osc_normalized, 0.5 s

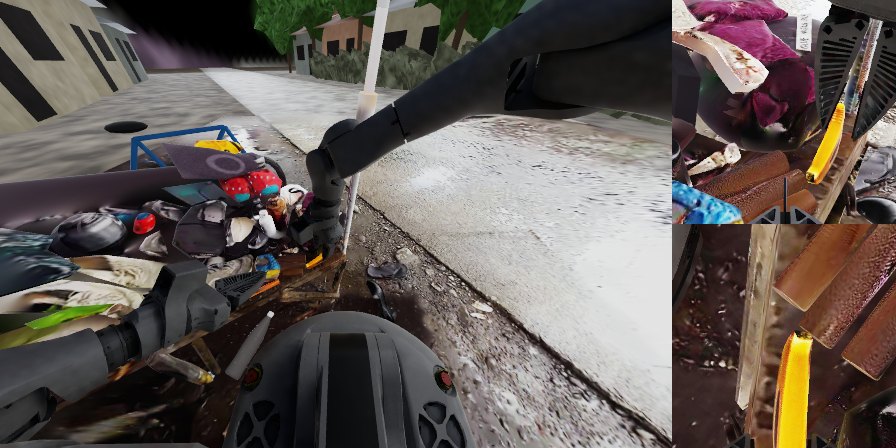R 452 78 479, 12 11 -99, 74 65 16, 24. L 318 222 550, 76 -42 -50, -49 -87 -1, 1. Base. Camera 46 25 967, 75 1 -66, 1 -100 0

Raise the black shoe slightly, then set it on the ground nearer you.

[-0.091, -0.213, 0.293, 0.055, -0.036, -0.237, 0.60, 0.000, 0.000, 0.000, 0.000, 0.000, 0.000, 1.00, 0.000, 0.000, 0.000]
